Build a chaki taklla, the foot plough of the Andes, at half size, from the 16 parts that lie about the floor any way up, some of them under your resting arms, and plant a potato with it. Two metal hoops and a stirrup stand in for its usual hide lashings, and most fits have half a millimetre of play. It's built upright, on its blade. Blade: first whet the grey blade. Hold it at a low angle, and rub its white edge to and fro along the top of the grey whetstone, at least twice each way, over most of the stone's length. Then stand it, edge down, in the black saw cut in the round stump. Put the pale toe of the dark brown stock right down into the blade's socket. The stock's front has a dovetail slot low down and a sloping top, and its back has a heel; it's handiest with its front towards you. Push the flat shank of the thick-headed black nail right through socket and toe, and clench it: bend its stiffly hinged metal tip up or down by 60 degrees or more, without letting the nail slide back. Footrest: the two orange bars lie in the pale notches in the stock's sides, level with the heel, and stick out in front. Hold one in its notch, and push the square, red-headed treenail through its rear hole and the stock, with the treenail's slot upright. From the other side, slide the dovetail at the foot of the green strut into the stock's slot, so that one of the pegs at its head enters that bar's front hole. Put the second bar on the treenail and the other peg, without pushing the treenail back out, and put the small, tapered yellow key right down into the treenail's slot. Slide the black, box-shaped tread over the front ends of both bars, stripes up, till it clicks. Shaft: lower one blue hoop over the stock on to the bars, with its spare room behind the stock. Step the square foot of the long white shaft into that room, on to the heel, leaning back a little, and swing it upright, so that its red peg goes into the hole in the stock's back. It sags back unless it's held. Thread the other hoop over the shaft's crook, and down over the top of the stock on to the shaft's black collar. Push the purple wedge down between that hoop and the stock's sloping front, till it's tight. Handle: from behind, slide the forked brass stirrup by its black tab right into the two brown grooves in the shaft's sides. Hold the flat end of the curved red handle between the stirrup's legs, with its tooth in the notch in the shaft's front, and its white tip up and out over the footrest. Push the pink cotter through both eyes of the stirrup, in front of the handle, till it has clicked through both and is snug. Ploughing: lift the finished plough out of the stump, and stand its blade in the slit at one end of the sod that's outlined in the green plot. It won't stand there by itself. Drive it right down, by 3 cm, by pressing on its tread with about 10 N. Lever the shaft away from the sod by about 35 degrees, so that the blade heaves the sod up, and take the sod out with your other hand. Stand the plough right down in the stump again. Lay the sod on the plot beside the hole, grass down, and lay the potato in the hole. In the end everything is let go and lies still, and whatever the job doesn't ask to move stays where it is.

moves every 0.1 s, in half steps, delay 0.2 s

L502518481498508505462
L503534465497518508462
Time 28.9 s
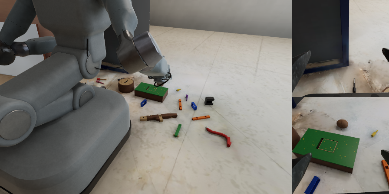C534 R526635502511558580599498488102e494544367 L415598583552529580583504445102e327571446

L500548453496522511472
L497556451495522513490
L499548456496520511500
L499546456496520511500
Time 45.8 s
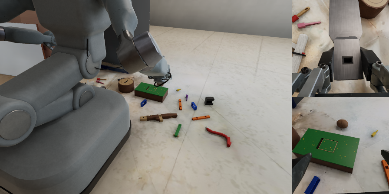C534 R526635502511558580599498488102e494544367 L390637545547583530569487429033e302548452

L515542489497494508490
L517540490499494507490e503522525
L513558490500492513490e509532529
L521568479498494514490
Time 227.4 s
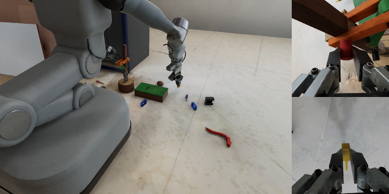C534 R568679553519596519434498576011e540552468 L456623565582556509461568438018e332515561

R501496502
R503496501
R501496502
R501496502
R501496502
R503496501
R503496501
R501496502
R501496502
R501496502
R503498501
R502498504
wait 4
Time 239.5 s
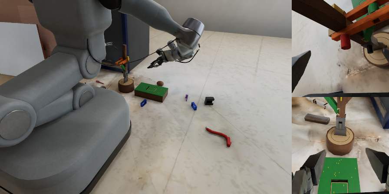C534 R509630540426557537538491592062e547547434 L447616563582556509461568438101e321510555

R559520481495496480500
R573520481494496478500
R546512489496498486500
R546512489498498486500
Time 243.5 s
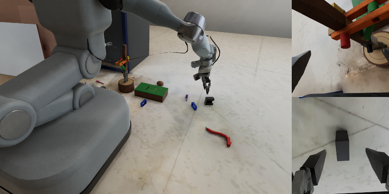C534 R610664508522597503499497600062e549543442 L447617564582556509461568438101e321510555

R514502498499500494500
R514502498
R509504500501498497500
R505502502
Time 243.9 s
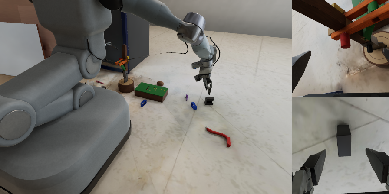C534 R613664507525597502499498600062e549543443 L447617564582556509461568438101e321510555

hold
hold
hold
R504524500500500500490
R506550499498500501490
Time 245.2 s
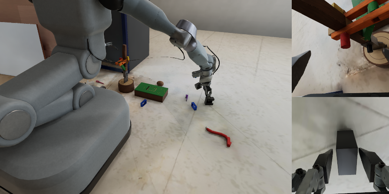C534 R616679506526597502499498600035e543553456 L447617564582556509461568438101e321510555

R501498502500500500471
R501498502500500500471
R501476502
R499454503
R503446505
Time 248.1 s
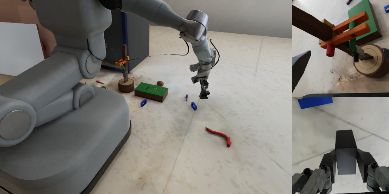C534 R603665507518597516493485599029e550540433 L440615552588548503467564431101e315511550

R437484508516490510490 L480494454489502490500
R428480501518488509490 L471500443487502491500
R450490502510492506490 L481500465492500493500
R448490502511492508490 L488502475494500496500
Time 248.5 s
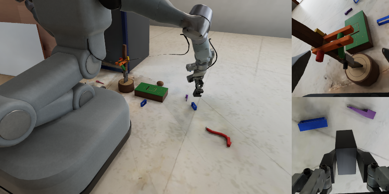C534 R590661508510595529487473595029e550533424 L435614542591541498471561426101e311513546

R435484507516490510490 L488500475494500496500
R424484498517488512490 L485500472493500494500
R446492499511492508490 L491500480494500496500
R449492495511492508490 L497502493
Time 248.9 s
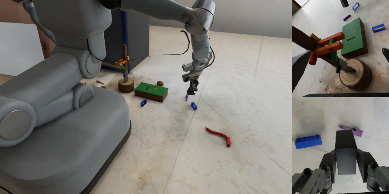C534 R581658509504593537484464592029e550528418 L433614538592538497473559424101e310513545

R436484501516490510490 L500500500
R423484496517488512490
R447494496510492506490
R449492495510492506490
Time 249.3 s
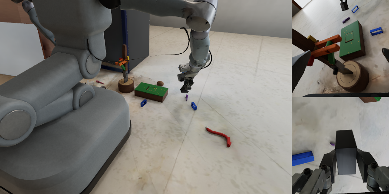C534 R569655509495588547481453586029e550523414 L432614536593537496473558423101e309514544

R436484501516490510490
R425484496517488512490
R448494493508492507490
R451492494510492506490
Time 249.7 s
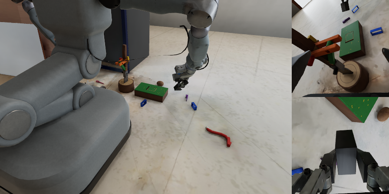C534 R558652510487582555479443580029e550520412 L432614536593537496473558423101e309514544

R438484500516490510490
R424484494517490512490
R451492494511494508490
R451492494509492509490
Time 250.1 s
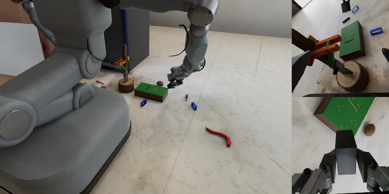C534 R544648510478574563478433571029e550518411 L432614536593537496473558423101e309514544

R438484500515490508490
R423484496517490512490
R448492493509492509490
R452492496510492506490e496512491
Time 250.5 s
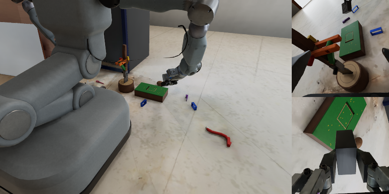C534 R535645510471567568478426564029e550518410 L432614536593537496473558423101e309514544

R437482503516490510490e493516490
R421480502518490514490
R452488501511494508490
R452490501512494507490
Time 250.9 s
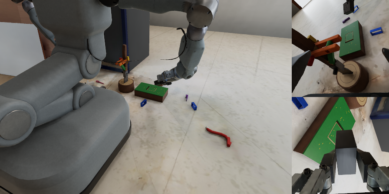C534 R522642510461557572479418553029e549520409 L432614536593537496473558423101e309514544

R436484501518490509490
R422486495517490512490
R454492497509494509490
R451490499511492508490
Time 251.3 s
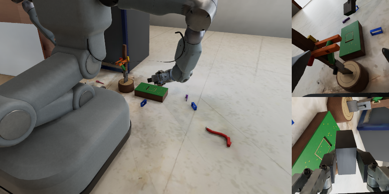C534 R510638510454547576481412543029e548523409 L432614536593537496473558423101e309514544

R436482501516490510490
R424482498518490514490
R454492495511494508490
R456492496510494506490
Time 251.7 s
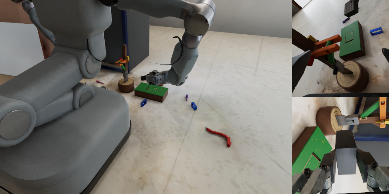C534 R498634510446535576485407532029e547527409 L432614536593537496473558423101e309514544

R440484500515492508490
R422482499518490514490
R453490498511492508490
R457492498510494506490
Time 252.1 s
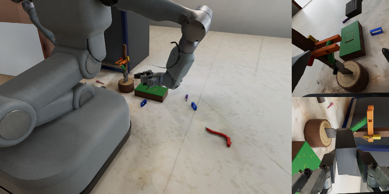C534 R487631510440524576489403522029e546533409 L432614536593537496473558423101e309514544

R442484499516492510490
R424480498518488514490
R454492497510494506490
R458492504510496506490e482532495
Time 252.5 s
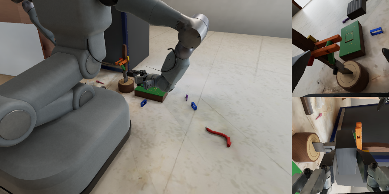C534 R478628510435514575493401513029e544539410 L432614536593537496473558423101e309514544

R439484507513492509490e477544498
R426480508517490512490
R459490506510494506490
R461496516504498503490
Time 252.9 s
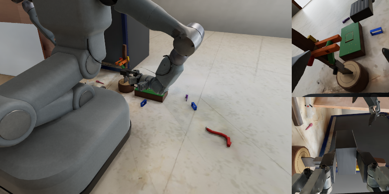C534 R466625510431504572498400504029e540546410 L432614536593537496473558423101e309514544

R446496526505498502490
R426488531507496506490
R454492520504496505490
R466494523
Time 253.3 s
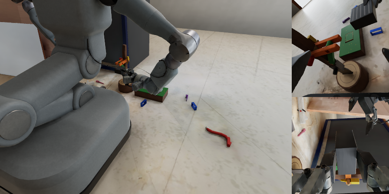C534 R457624514429500570500400500029e537552411 L432614536593537496473558423101e309514544

R466498527
R463496529
R469496523
R475496518
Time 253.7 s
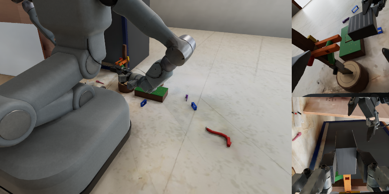C534 R449624519428498570501400499029e535557414 L432614536593537496473558423101e309514544

R485496509
R494498510
R498498514
R499498516
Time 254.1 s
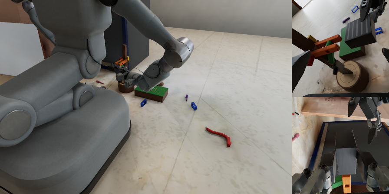C534 R446624522428498569502400498029e533560415 L432614536593537496473558423101e309514544

R501500515
R501500517
R503498516
R501498511
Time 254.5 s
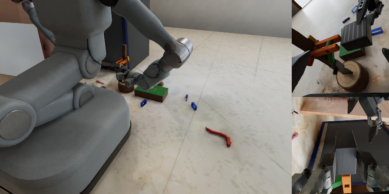C534 R446624525428498569502400499029e533561416 L432614536593537496473558423101e309514544

R498500505
R497500504
hold
hold
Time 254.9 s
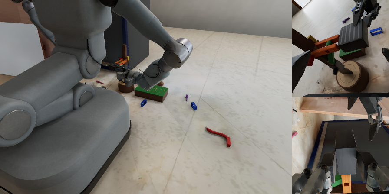C534 R446624527428498569502400498029e533561417 L432614536593537496473558423101e309514544

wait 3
R503498505501502502490
R505498511500502504490
R505498511
R507498510
R506498508
R505498506
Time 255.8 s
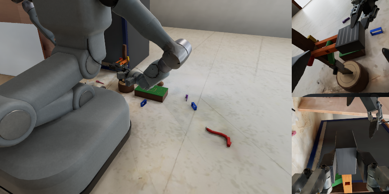C534 R447624528429496570504400499029e532562418 L432614536593537496473558423101e309514544

R503498507
R503498507
R506498508
R507500510
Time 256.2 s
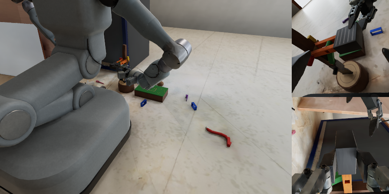C534 R448623530428496570504400499029e532563419 L432614536593537496473558423101e309514544

R509500514
R511500515
R514502516502500499490
R515502517
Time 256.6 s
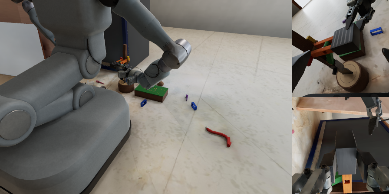C534 R448623531428496569505400498029e532563420 L432614536593537496473558423101e309514544

R517502518504500498490
R517500518505500497490
R509496514
R509498514
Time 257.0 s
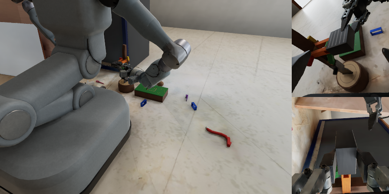C534 R450623534428495569504400497029e532564421 L432614536593537496473558423101e309514544

R509498514
R511498515
R509498514
R511500515
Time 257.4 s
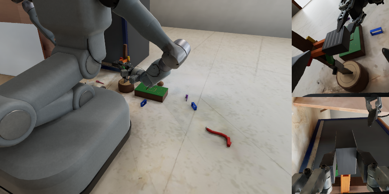C534 R451622536427494568504400495029e532564423 L432614536593537496473558423101e309514544

R512498516
R516498519
R517498523
R500500500500500500490
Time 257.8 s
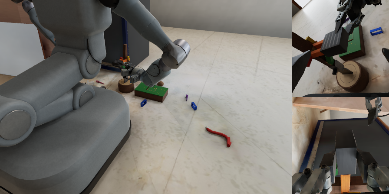C534 R451622537426494567505400496029e532565424 L432614536593537496473558423101e309514544

R500500500
hold
R504498505
R504500505
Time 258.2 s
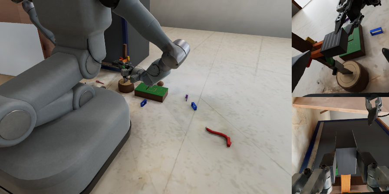C534 R451622537426494567505400496029e532565424 L432614536593537496473558423101e309514544

R502498504493508499490
R501496502487514500490
R501494497491510500490
R497494495
hold
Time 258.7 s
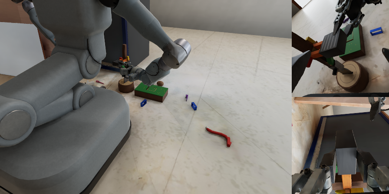C534 R451622538430498571505400502029e533564422 L432614536593537496473558423101e309514544

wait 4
R503500505
R506502508
R508502512
R509502514
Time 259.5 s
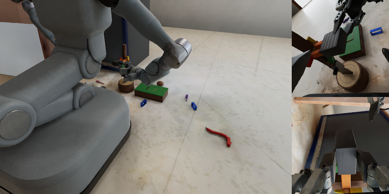C534 R451622538431498572505400502029e533563421 L432614536593537496473558423101e309514544

R507500514
R509500514
R509502515502498499490
R509502515
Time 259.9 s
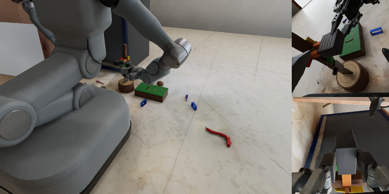C534 R453622540430498572505400502029e533564422 L432614536593537496473558423101e309514544

R507500514
R506500513
R506502513
R509502514
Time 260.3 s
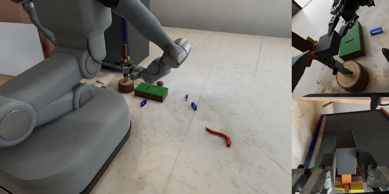C534 R454622542430498571504400502029e533564424 L432614536593537496473558423101e309514544

R510502511
R509502509
R509502509
R509502509
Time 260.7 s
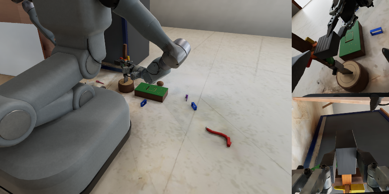C534 R454622543429498571505400502029e533565425 L432614536593537496473558423101e309514544

R509502509
R509502509
R509502509
R509502509
R509502509500502500518
R509502509500502500518
R509502509501502497515
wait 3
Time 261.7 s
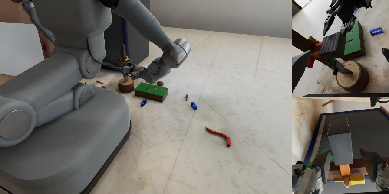C534 R455622544430498571505400502046e533565425 L432614536593537496473558423101e309514544

hold
R516500483
R531500468
R548510457495502498535
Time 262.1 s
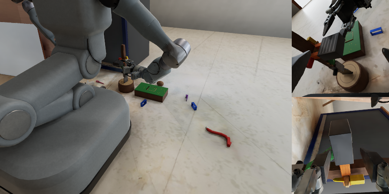C534 R456622544430498571504400501046e533564424 L432614536593537496473558423101e309514544

R555514457491504495535
R548510466491504495525
R550514474488506493508
R558522477483508488500
